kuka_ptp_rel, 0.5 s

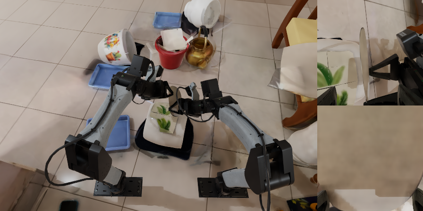R joints 15 81 58 -33 -42 19, 297 -33 310, 22 75 -62, 27 -66 -71, 88. L joints -19 88 86 -54 29 -19, 330 26 390, 30 -62 -72, -27 -78 56, 63. Camera -109 36 1008, 52 2 -85, 1 -100 -2

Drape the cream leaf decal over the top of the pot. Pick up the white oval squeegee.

R: PTP_REL {A1 -0.02, A2 -0.18, A3 -0.33, A4 0.31, A5 -0.14, A6 -0.29}
R: GRIP(83.2)
L: PTP_REL {A1 -0.11, A2 0.23, A3 0.03, A4 0.11, A5 -0.08, A6 -0.40}
L: GRIP(64.2)
